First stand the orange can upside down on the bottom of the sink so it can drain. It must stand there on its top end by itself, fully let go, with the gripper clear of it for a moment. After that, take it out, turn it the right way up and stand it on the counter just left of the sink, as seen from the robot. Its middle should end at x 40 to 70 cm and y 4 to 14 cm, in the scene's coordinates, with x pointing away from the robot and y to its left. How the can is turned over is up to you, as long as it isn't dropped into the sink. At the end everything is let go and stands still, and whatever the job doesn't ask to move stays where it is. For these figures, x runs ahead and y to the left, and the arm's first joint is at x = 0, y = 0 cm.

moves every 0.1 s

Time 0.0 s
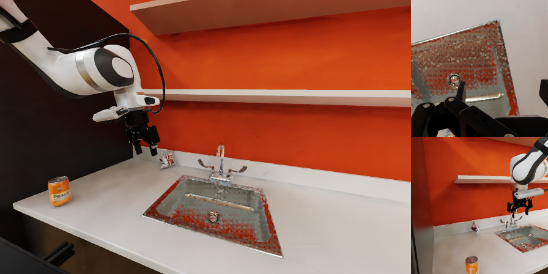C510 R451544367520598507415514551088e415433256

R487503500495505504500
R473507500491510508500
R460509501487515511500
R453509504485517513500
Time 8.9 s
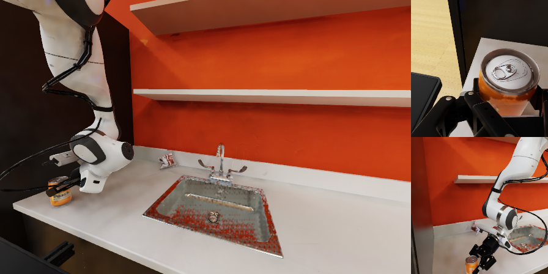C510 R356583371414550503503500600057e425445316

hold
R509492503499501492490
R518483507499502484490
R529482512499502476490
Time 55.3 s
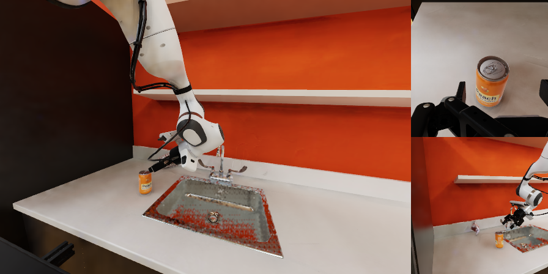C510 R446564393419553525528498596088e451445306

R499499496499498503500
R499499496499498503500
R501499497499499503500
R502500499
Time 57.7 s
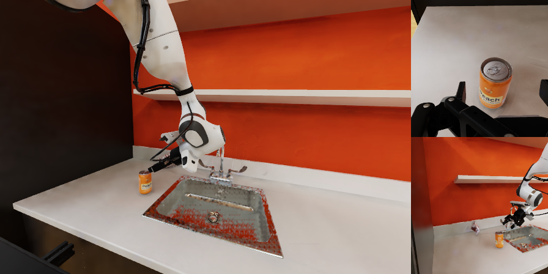C510 R446564392417550523527500596088e452446307

done
